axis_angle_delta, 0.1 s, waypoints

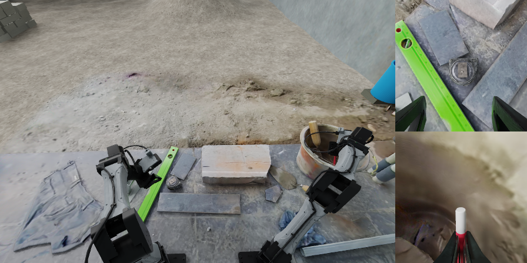R 443 -672 128, 50 -43 -75, -42 -88 23, 8. L 311 236 184, 36 -51 -78, -81 -59 2, 64. Camera -46 44 868, 66 0 -75, -2 -100 -2

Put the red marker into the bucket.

right position: -0.5 -0.2 -5.5; rotation: 0.34 0.68 -0.65 4.7; gripper: 0.0
left position: 0.1 0.1 0.0; rotation: -0.22 -0.72 -0.66 0.5; gripper: 6.5
